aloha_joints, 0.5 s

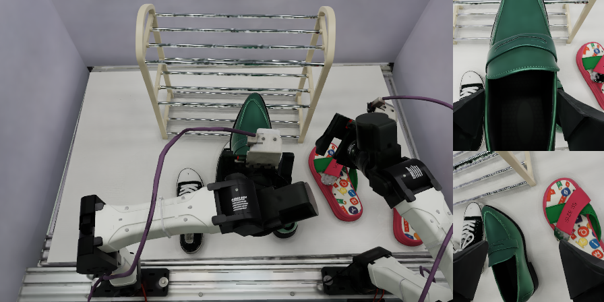R joints 20 55 58 -40 14 35, 278 -224 239, 80 4 -60, -20 -92 -33, 88. L joints -82 95 99 -68 -66 -62, 193 -15 301, 93 -5 -37, -5 -100 1, 81. Camera -144 44 952, 50 0 -87, -1 -100 -1
[-1.425, 1.657, 1.720, -1.183, -1.144, -1.083, 0.92, 0.350, 0.965, 1.008, -0.703, 0.243, 0.607, 1.00]

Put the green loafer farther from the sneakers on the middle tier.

[-1.424, 1.661, 1.709, -1.160, -1.170, -1.073, 0.46, 0.350, 0.965, 1.008, -0.703, 0.243, 0.607, 1.00]
